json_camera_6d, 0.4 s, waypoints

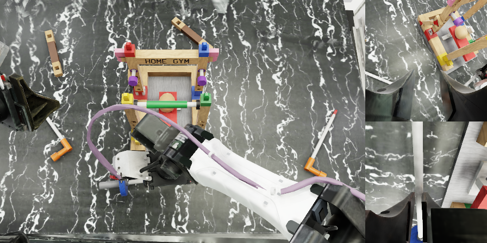R -20 127 743, -29 38 88, -12 -92 36, 10. L -257 -42 605, 53 -49 70, 85 30 -44, 33. Camera 803, 2 -34 -94
{"right": {"position": [-0.020, 0.127, 0.743], "rotation": [-0.950, 0.005, -0.314, -0.124, -0.924, 0.361], "gripper": 0.010}, "left": {"position": [-0.257, -0.042, 0.605], "rotation": [-0.005, -0.822, -0.569, 0.850, 0.297, -0.436], "gripper": 0.033}}

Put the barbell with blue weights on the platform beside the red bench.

{"right": {"position": [-0.019, 0.124, 0.749], "rotation": [-0.954, 0.010, -0.299, -0.115, -0.934, 0.338], "gripper": 0.000}, "left": {"position": [-0.258, -0.042, 0.605], "rotation": [-0.005, -0.822, -0.569, 0.850, 0.296, -0.435], "gripper": 0.033}}
